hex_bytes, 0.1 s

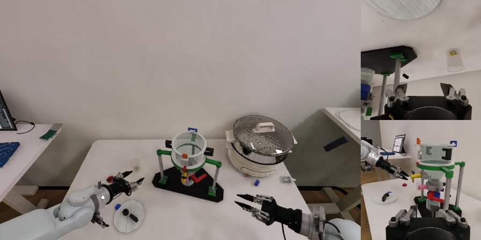R 210 633 290, -83 26 49, 51 0 86, 28. L -209 706 437, 41 51 75, -88 0 48, 70. Camera 833, -1 65 76, 100 1 0

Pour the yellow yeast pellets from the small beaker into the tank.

800800800800800800AC68208458378487F781B357
